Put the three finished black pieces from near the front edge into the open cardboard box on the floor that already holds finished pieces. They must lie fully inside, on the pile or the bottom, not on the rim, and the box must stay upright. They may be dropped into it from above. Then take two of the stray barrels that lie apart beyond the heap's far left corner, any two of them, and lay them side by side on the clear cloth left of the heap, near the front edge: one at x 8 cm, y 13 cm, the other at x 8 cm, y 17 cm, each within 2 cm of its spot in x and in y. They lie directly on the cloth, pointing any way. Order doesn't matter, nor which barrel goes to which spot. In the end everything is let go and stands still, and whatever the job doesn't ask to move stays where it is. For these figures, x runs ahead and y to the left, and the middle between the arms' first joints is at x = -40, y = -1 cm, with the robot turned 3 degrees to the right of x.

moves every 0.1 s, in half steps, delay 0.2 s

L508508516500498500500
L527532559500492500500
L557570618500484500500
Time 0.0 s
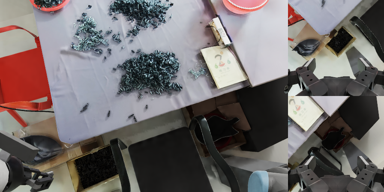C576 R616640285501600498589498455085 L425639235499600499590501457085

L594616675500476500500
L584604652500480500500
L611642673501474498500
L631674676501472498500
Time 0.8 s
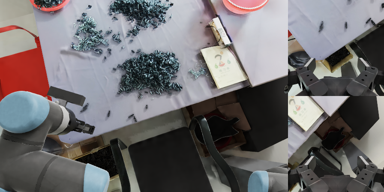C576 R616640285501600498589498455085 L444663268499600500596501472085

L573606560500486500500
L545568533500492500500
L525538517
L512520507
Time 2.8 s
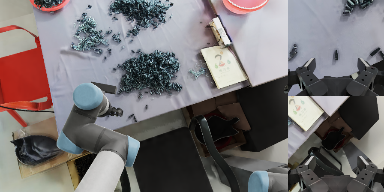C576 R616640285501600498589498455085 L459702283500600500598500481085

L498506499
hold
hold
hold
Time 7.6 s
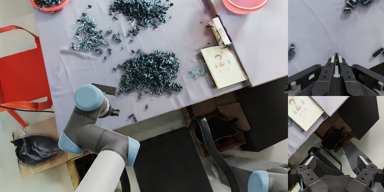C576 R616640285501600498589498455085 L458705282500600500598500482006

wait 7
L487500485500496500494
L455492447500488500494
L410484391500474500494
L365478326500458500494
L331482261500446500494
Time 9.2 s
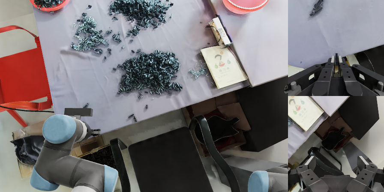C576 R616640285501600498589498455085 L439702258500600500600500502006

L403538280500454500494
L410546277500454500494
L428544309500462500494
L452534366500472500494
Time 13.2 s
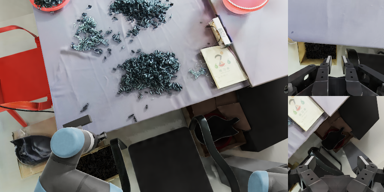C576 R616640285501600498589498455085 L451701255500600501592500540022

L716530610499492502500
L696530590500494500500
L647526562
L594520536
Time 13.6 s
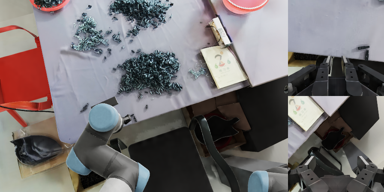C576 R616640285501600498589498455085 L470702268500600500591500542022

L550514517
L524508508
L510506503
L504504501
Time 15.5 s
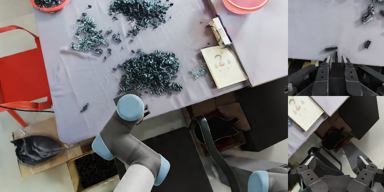C576 R616640285501600498589498455085 L489707276500600500592500540022

L500514500
L500512500
L500510500
L500508500
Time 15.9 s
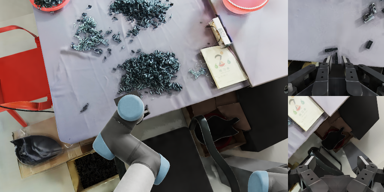C576 R616640285501600498589498455085 L489709276500600500592500539022

L498506499500500500478
L498504499500500500478
L498504499500500500478
hold
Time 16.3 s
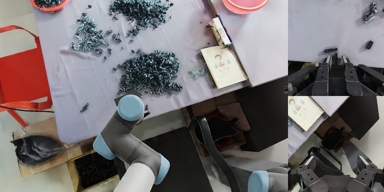C576 R616640285501600498589498455085 L489710276500600500592500539022

L500500500500500500490
L500500500500500500494
L500500500500500500494
L500500500500500500494
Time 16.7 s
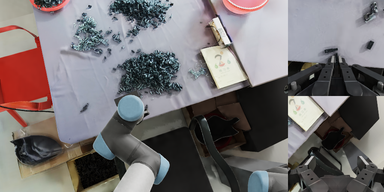C576 R616640285501600498589498455085 L489710276500600500592500539006

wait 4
L500492500
L500484500
L500472500
L500460500
L502460501
L503466502
L503476505
L503482505
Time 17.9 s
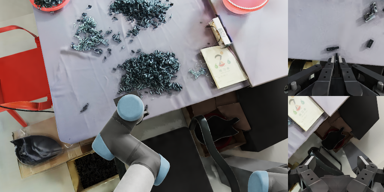C576 R616640285501600498589498455085 L488707276499600499592501539006

L505486507
L503488505
L503492505
L503496502
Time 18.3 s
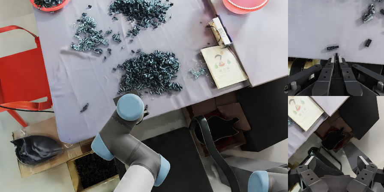C576 R616640285501600498589498455085 L488706276499600500592501539006

hold
hold
hold
hold
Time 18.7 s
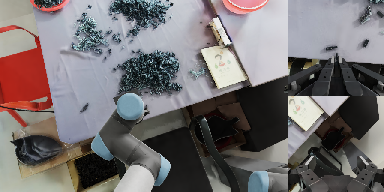C576 R616640285501600498589498455085 L489705276500600500592500539006

L488500493500502500494
L460494476500508500494
L417488450499516502494
L369484418499524502494
L323482382499534502494
L292488345500540500494
L330494370500534500494
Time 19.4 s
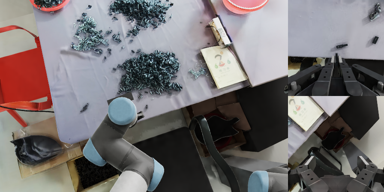C576 R616640285501600498589498455085 L481703272500600500594500534006

L323502346500536500494
L324514326498538499494
L320526301497542500494
L360526338497534500494
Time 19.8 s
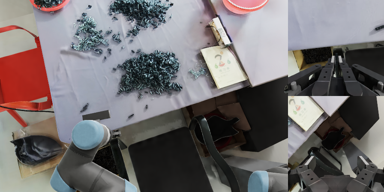C576 R616640285501600498589498455085 L458701255500600501598500519006

L371534333500534500494
L389540340500532500494
L402540350500530500494
L424536377500524500494
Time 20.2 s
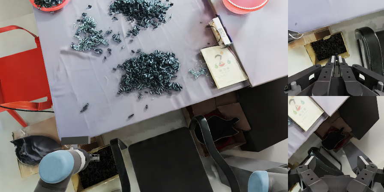C576 R616640285501600498589498455085 L440704235500600500600500504006

L448528414500516500494
L471518447500510500494
L483512469
L491508483
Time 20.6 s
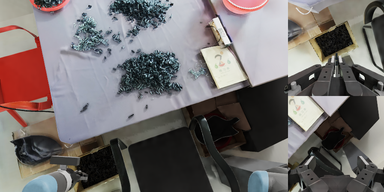C576 R616640285501600498589498455085 L430707221500600501600500494006

L496506489
L496504492
L498504493
L498502496
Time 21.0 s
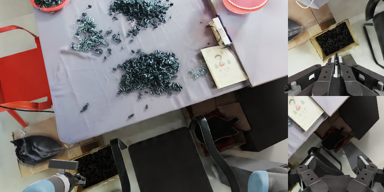C576 R616640285501600498589498455085 L429709218500600501600500491006

hold
hold
hold
hold
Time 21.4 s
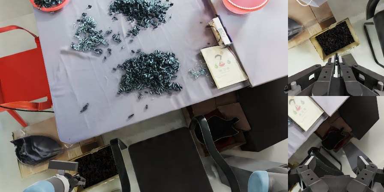C576 R616640285501600498589498455085 L428709217500600500600500491006

L502498501500500500516
L502496501500500500516
L502496501500500500516
L500496503500500500516
L500496503500500500508
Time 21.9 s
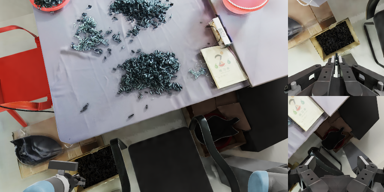C576 R616640285501600498589498455085 L428709217500600500600500491010

L502496504
L502496504
L500498503
hold
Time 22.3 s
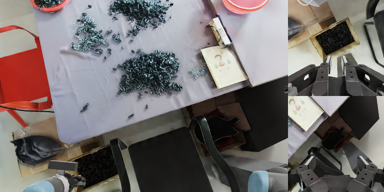C576 R616640285501600498589498455085 L428709217500600500600500491022

hold
hold
hold
hold
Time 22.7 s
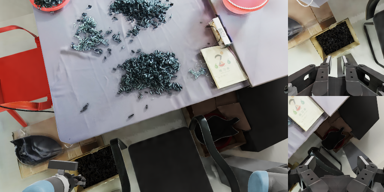C576 R616640285501600498589498455085 L428708217500600500600500491022

L508496516500506500500
L531482557500520500500
L569466620500544500500
L617456688500570500500
L668456743499592502500
L646468703499578502500
L680482722499586502500
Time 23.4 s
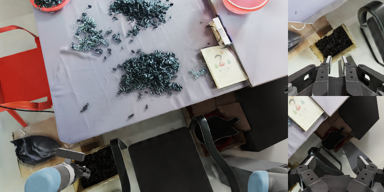C576 R616640285501600498589498455085 L435705230500600501597500476022

L636494657497564500500
L669508673497574500500
L688522675499578502500
L656522638500562500500
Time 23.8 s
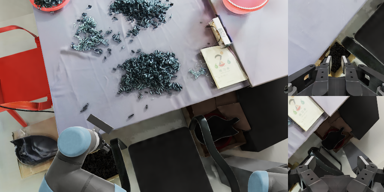C576 R616640285501600498589498455085 L454701255500600500583500445022

L658530626500560500500
L627528594500548500500
L590522563499534502500
L557516537499522502500
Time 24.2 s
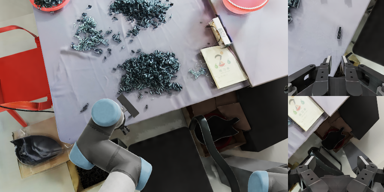C576 R616640285501600498589498455085 L474703274500600501565500424022

L531510519499512502500
L514508508499506502500
L506506502
L503504500
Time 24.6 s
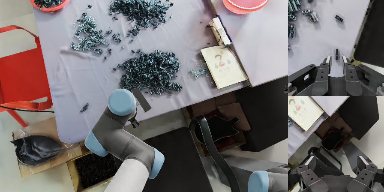C576 R616640285501600498589498455085 L482705280500600501556500417022

L501504498
hold
hold
hold
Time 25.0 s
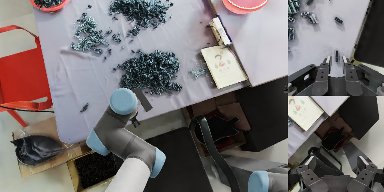C576 R616640285501600498589498455085 L483706280499600500555500417022

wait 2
L500506500
L500514500
L500518500
L500522500
L500524500
L498520499
L498518499
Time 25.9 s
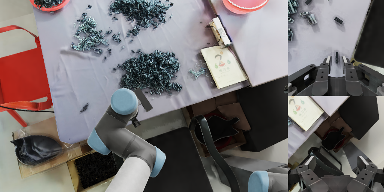C576 R616640285501600498589498455085 L483707280499600500555500417022

L497512498
L497508498
L497506498
L497504498
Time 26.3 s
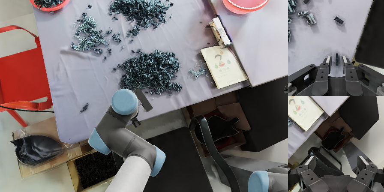C576 R616640285501600498589498455085 L483709281499600500555501417022

L497504498498500499478
L498504496498500499478
L498502499500500500478
hold
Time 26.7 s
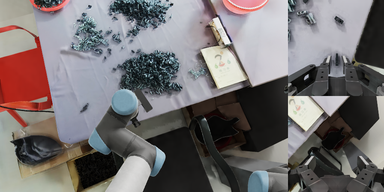C576 R616640285501600498589498455085 L483710281499600500555500417022

L500500500500500500490
L500500500500500500494
L500500500500500500494
L500500500500500500494
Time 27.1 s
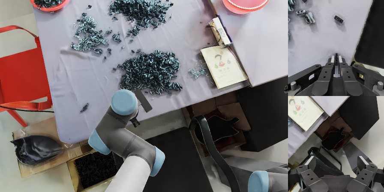C576 R616640285501600498589498455085 L483710280500600500555500416006

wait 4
L500492500
L500484500
L500472500
L500460500
L500462503
L502468504
L503476505
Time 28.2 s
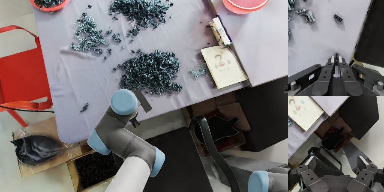C576 R616640285501600498589498455085 L483709280499600499555500416006

L503482505
L503486505
L503492505
L502496504
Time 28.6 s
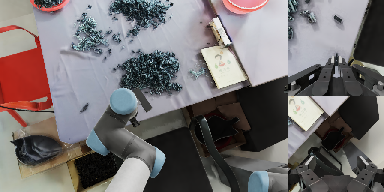C576 R616640285501600498589498455085 L483706280499600499555500416006

hold
hold
L498504499
L498504499
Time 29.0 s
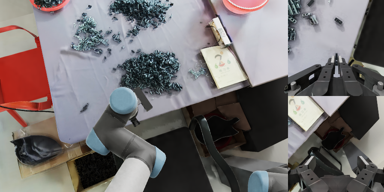C576 R616640285501600498589498455085 L483704280500600500555500416006

L498504499
L500504497
L500504497
L500504497
L500504497
L488502486500494500494
L456494455500482500494
L412486408500462500494
L365480354500440500494
L328484302500422500494
L357488332500434500494
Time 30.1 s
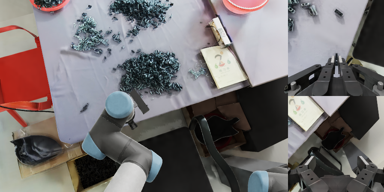C576 R616640285501600498589498455085 L479704275500600500561500421006

L345502305500426500494
L342518290501422498494
L377518330501438498494
L378530321501434498494
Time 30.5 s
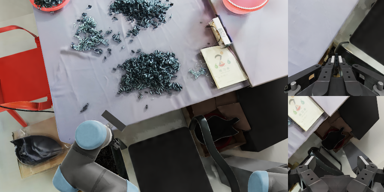C576 R616640285501600498589498455085 L460703254499600499581500442006

L393536335501440498494
L413534361500450500494
L440526402502464501494
L464516439502478501494
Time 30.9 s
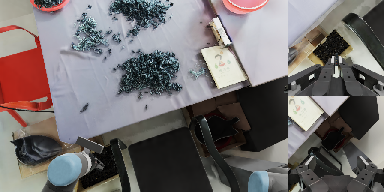C576 R616640285501600498589498455085 L444706232500600499594500466006

L482508468502488501494
L491504485501494498494
L497500495
hold
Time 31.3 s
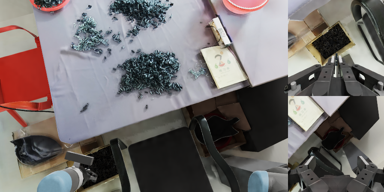C576 R616640285501600498589498455085 L439709222499600499597500477006

hold
hold
hold
hold
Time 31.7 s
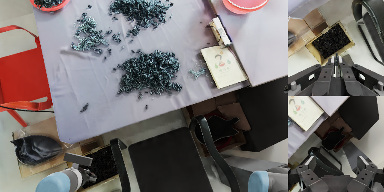C576 R616640285501600498589498455085 L438709222500600500598500479006

hold
L500498500500500500516
L500496500500500500516
L500496500500500500516
L500496500499500502516
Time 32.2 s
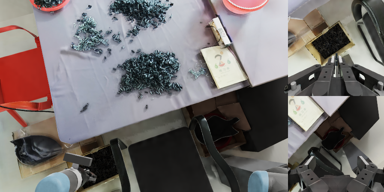C576 R616640285501600498589498455085 L438709222500600500598500478006

L500498503500500500508
hold
hold
hold
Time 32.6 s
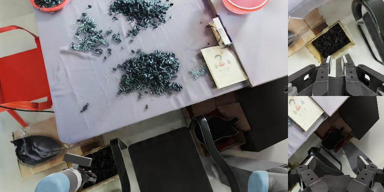C576 R616640285501600498589498455085 L438709221500600500598500478022

hold
hold
hold
hold
